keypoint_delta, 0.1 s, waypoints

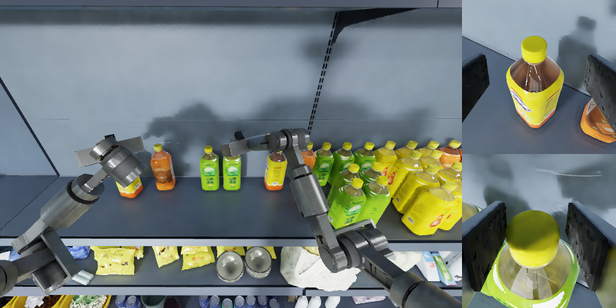R 6 440 714, -39 52 76, 89 0 46, 39. L -404 394 596, -42 53 74, 87 0 50, 66. Base. Head 0 34. Camera 653, 0 56 83, 100 0 0

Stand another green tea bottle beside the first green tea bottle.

R501505496477499489525499512 L491512516499499500499499500 B500500500 E500499
